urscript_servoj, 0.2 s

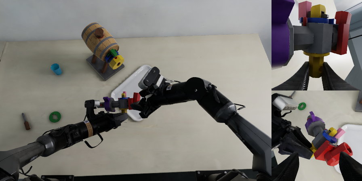R joints 29 87 -63 46 48 -48, 268 -19 242, 18 70 -69, 83 -49 -28, 59. L joints -29 88 -22 48 -42 -83, 242 42 151, 43 -80 -43, -30 -57 76, 20. Camera 2 -4 857, 44 -1 -90, -3 -100 0
servoj([0.5098, 1.5112, -1.1022, 0.7955, 0.8303, -0.8373]) # right
rq_move(104) # right
servoj([-0.5009, 1.5332, -0.3910, 0.8299, -0.7263, -1.4565]) # left
rq_move(204) # left

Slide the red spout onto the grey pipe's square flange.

servoj([0.5460, 1.4786, -1.0824, 0.6989, 0.7862, -0.8711]) # right
rq_move(102) # right
servoj([-0.5074, 1.5458, -0.3964, 0.8516, -0.7104, -1.4408]) # left
rq_move(235) # left
